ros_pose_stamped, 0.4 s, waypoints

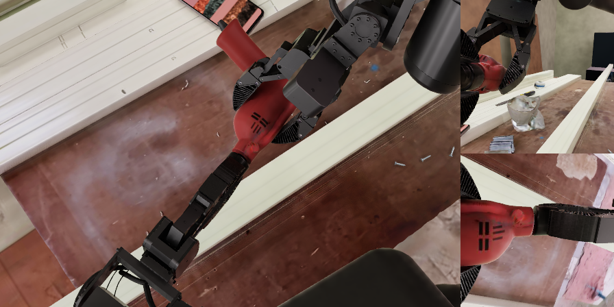R 331 -141 233, 5 59 -80, 93 26 25, 64. L 287 -61 255, 29 -94 -16, -10 14 -99, 31. Camera 157 33 1114, 17 -12 -98, -58 -81 0
right_pose: {position: {x: 0.3312, y: -0.1413, z: 0.2334}, orientation: {x: -0.545, y: -0.778, z: -0.271, w: 0.157}}
right_gripper: {position: 0.0644}
left_pose: {position: {x: 0.2870, y: -0.0614, z: 0.2554}, orientation: {x: -0.134, y: 0.751, z: -0.642, w: 0.080}}
left_gripper: {position: 0.0306}

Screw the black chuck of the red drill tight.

right_pose: {position: {x: 0.3311, y: -0.1408, z: 0.2336}, orientation: {x: -0.545, y: -0.777, z: -0.272, w: 0.159}}
right_gripper: {position: 0.0238}
left_pose: {position: {x: 0.2884, y: -0.0602, z: 0.2547}, orientation: {x: 0.209, y: 0.735, z: -0.540, w: 0.353}}
left_gripper: {position: 0.0155}
